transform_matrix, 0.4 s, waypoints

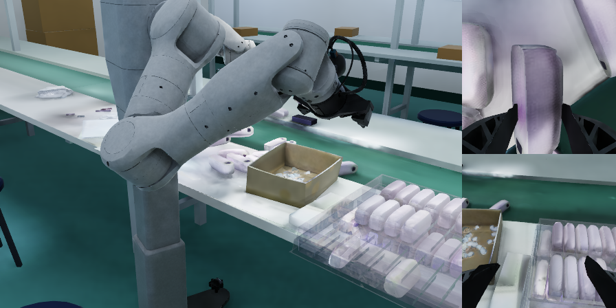R 252 -403 287, 74 30 -60, 38 -92 1, 82. L 359 204 82, -4 -9 -100, 42 90 -9, 42. Camera -390 -1051 557, 46 81 -36, 87 -50 0
right matrix: 0.550 0.381 0.743 0.252 0.233 -0.924 0.302 -0.403 0.802 0.007 -0.598 0.287; gripper: 0.082
left matrix: -0.909 0.415 -0.038 0.359 0.417 0.905 -0.087 0.204 -0.002 -0.095 -0.996 0.082; gripper: 0.042

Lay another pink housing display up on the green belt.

left matrix: -0.999 0.034 -0.016 0.427 0.037 0.841 -0.540 0.213 -0.005 -0.540 -0.842 0.079; gripper: 0.028
